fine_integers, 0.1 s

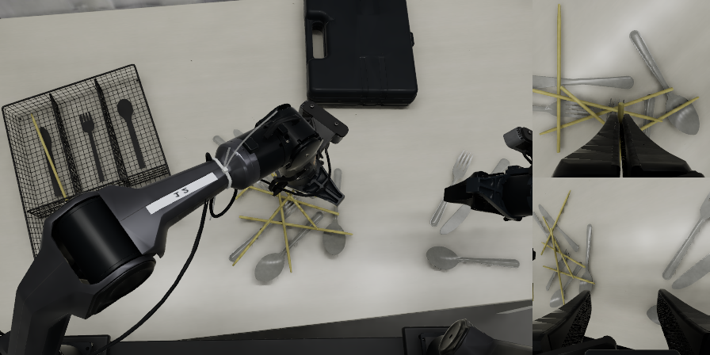R 234 -331 145, 24 49 -84, -5 -85 -52, 59. L 287 -80 101, 12 -15 -98, -68 -74 3, 4. Camera -2 0 849, 37 -3 -93, -3 -100 2
23433,-33133,14496,-25842,1523,-3022,5915,28678,-7981,10133,28241,-10965,2544,384

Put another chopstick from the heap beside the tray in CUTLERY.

23455,-33115,14506,-25838,1530,-3030,5954,28768,-8068,10648,28191,-10950,2725,0
